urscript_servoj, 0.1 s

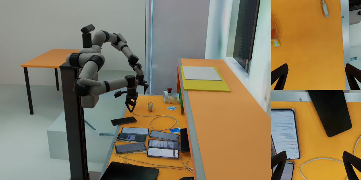R joints -4 73 -7 -142 -24 -51 -90, 301 -174 128, -1 4 -100, 0 100 4, 89. L joints -58 68 -77 -131 -2 40 -59, 314 146 113, -8 -12 -99, -98 19 6, 89. Camera 482 -1755 828, -9 93 -34, 100 10 0
servoj([-0.0622, 1.2671, -0.1257, -2.4745, -0.4198, -0.8932, -1.5769]) # right
rq_move(3) # right
servoj([-1.0150, 1.1792, -1.3494, -2.2841, -0.0365, 0.6957, -1.0306]) # left
rq_move(2) # left

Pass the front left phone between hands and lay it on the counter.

servoj([-1.0501, 1.1085, -1.3633, -2.1705, -0.0079, 0.4907, -1.0739]) # left
